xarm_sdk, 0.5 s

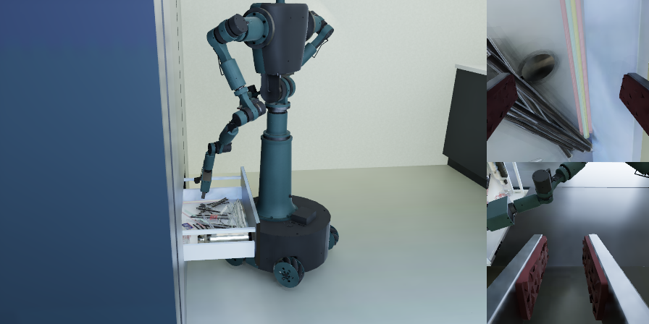R 320 -55 417, -28 96 -1, -1 0 100, 21. L 293 287 79, 35 -18 -92, 54 -76 35, 64. Base. Camera -985 1768 943, 54 -77 -34, -82 -57 0
right.set_servo_cartesian([319.7, -55.2, 416.9, 90.3, 0.6, -163.8])
right.set_gripper_position(205)
left.set_servo_cartesian([293.3, 287.0, 78.8, 159.0, -10.0, 39.0])
left.set_gripper_position(636)
base.move(0.0, 0.0, 0.0)

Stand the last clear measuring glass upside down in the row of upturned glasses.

right.set_servo_cartesian([319.7, -55.3, 416.9, 90.3, 0.6, -163.7])
right.set_gripper_position(200)
left.set_servo_cartesian([236.0, 319.2, 81.9, 190.3, -23.4, -1.6])
left.set_gripper_position(674)
